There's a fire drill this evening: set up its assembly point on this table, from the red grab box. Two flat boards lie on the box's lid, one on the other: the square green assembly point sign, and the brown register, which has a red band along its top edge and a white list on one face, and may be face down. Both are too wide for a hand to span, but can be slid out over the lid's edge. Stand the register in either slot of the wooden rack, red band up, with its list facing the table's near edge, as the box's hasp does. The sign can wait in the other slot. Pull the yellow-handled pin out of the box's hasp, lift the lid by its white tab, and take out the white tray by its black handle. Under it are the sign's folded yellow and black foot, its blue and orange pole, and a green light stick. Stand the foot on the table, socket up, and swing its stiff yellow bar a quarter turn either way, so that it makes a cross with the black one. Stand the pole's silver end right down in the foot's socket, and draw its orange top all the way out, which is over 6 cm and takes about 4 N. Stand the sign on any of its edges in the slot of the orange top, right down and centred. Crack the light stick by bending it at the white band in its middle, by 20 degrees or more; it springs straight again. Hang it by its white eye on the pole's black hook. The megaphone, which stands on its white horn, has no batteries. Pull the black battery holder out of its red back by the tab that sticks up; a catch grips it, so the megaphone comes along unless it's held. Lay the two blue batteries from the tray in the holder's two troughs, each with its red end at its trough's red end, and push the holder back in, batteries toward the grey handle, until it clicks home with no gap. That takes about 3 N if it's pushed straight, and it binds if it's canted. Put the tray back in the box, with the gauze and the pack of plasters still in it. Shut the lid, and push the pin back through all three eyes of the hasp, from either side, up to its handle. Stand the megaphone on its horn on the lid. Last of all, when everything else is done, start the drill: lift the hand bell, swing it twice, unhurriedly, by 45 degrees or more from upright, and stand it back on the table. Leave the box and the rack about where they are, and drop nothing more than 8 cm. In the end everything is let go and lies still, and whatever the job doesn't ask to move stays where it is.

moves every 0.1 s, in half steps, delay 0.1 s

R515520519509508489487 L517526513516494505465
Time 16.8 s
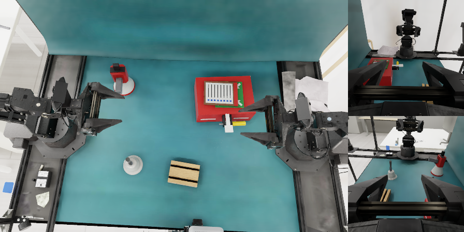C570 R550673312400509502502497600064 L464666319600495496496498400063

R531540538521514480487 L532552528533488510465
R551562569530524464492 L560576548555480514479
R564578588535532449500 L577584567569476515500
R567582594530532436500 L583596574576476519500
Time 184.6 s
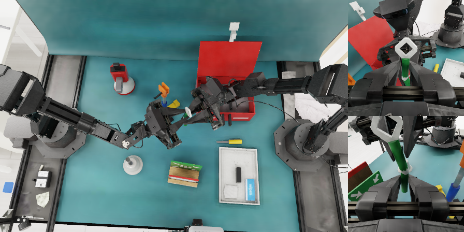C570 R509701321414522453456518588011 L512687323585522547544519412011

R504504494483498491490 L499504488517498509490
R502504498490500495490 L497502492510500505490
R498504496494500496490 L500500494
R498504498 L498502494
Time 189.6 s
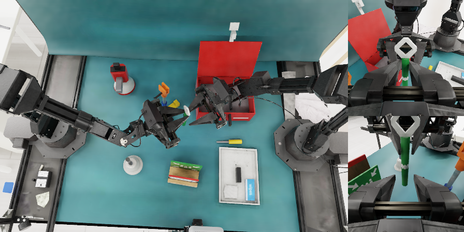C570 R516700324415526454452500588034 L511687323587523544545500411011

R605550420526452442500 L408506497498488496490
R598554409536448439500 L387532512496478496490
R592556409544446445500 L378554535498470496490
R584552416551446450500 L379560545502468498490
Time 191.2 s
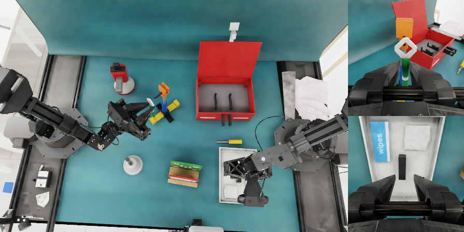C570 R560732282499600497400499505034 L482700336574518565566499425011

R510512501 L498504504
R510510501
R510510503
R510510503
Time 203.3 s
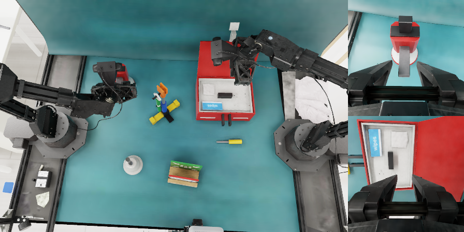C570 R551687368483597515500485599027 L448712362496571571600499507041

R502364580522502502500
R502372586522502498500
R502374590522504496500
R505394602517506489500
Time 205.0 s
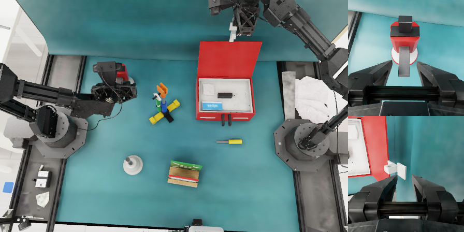C570 R552665396494595530500470595027 L448712362496571571600499507041

R500496500
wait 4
R500524500
R502548502
R500552502500502498500
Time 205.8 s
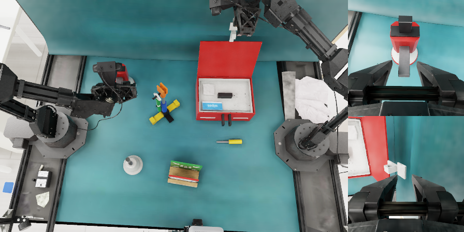C570 R552669396493595530501470595027 L448712362496571571600499507041

R500544502
R502522500
R502510500
R500498470
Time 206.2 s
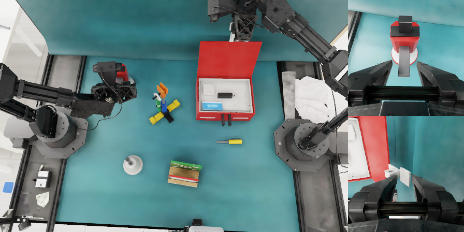C570 R552673397494595530501470595027 L448712362496571571600499507041

R498492442
R493486402502496500500
R491488372504496500500
R490500358516494501500
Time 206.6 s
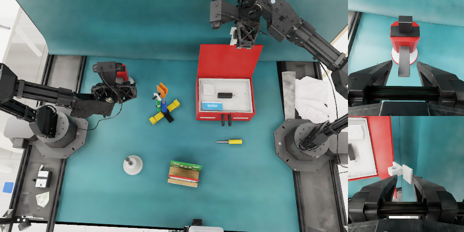C570 R553669383494594533504467594027 L448712362496571571600499507041

R490514360528492502500
R488534364538490503500
R491546368542490503500
R493564376544490499500
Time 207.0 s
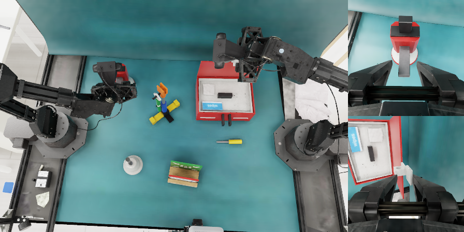C570 R552672358489585551505449586027 L448712362496571571600499507041

R496576384546492497500
R493594396550490494500
R493604404552490492500
R494616416552490492500
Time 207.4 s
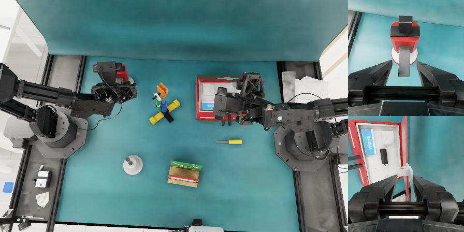C570 R551686338486568572504428569027 L448712362496571571600499507041

R497618426554490494500
R500624440554488494500
R501628452554488494500
R502620470548490493500
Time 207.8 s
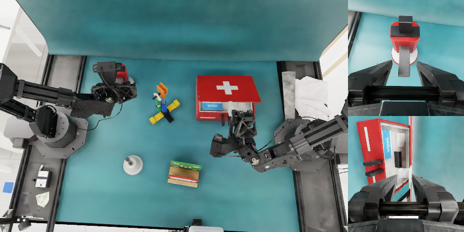C570 R551707326482545588503411546027 L448712362496571571600499507041

R503610484544490493500
R502578494532492496500
R504552498524494496500
R504526500516496497500
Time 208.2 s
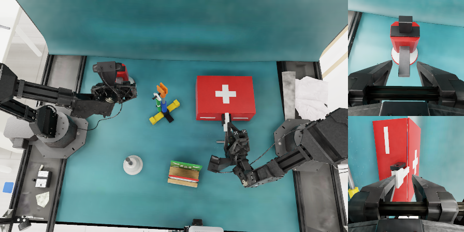C570 R551722323479529593502405530027 L448712362496571571600499507041

R504512502512498497500
R502504502508498497500
R504502502508498497500
R502502502506498498500
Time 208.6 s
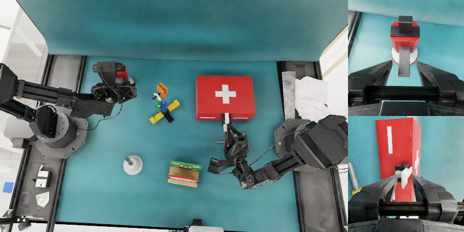C570 R551723323479527594502404528027 L448712362496571571600499507041

R504502502506498496500
R504502502
hold
hold
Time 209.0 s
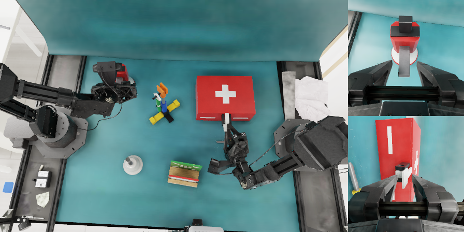C570 R551723323479525594501403526027 L448712362496571571600499507041

hold
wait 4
R500500468
R502500438
R505484435468508498500
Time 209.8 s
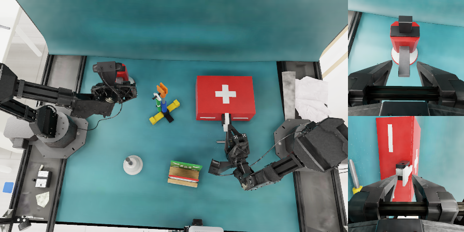C570 R552724320479524595499403525027 L448712362496571571600499507041

R511470451438516498500
R519470481418518498500
R524476496414516496500
R526486502412510498500
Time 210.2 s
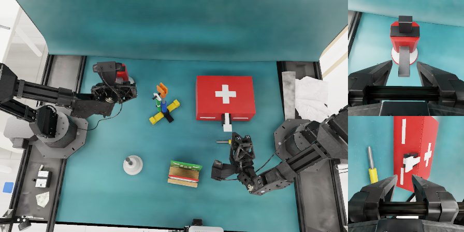C570 R556720313488561578496421561027 L448712362496571571600499507041

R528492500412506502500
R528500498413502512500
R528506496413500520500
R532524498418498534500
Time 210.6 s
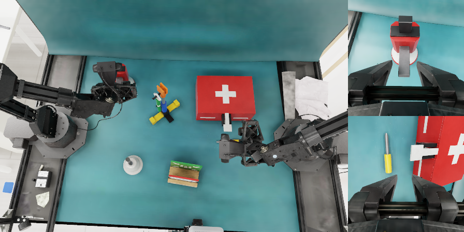C570 R562720314488592536497463593027 L448712362496571571600499507041

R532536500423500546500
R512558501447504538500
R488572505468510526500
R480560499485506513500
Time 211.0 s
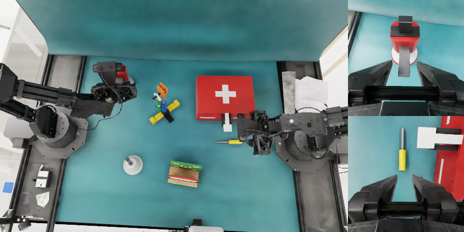C570 R567730314469595502499497600027 L448712362496571571600499507041

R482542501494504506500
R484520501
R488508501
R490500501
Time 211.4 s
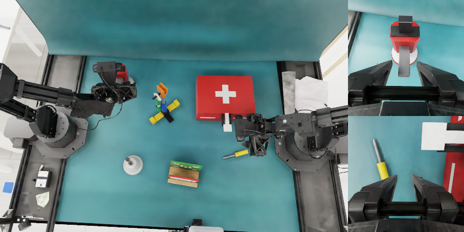C570 R566735314468595501501500600027 L448712362496571571600499507041

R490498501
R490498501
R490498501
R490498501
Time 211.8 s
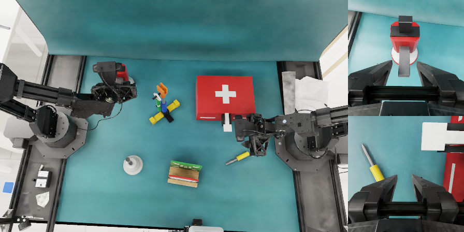C570 R566735314468595501501500600027 L448712362496571571600499507041

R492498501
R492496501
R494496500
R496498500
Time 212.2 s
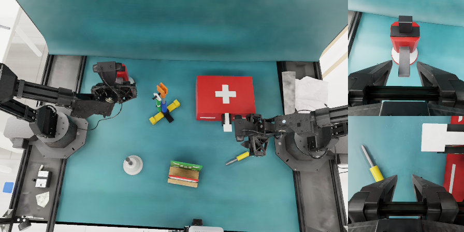C570 R566735314467594500501500600027 L448712362496571571600499507041

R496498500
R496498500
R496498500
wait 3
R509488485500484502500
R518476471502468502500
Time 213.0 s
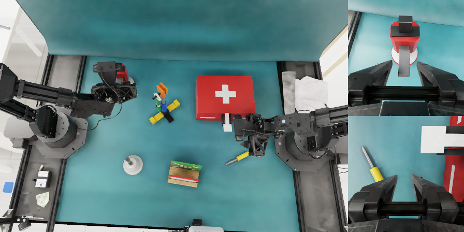C570 R565735314466594500499500600027 L448712362496571571600499507041

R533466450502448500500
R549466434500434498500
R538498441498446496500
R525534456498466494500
